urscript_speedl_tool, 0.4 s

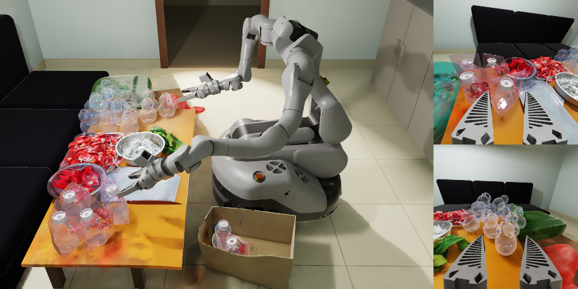R -208 1031 2018, -94 33 13, 13 0 99, 107. L -359 982 1151, -76 59 26, 26 -8 96, 91. Camera 1470, 0 56 83, 100 0 0

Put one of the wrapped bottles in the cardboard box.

speedl(in_tool([0.000, 0.000, 0.000, 0.00, 0.00, 0.00]), a=5) # right
rq_move(25) # right
speedl(in_tool([0.004, -0.001, 0.001, 0.00, 0.00, 0.00]), a=5) # left
rq_move(58) # left
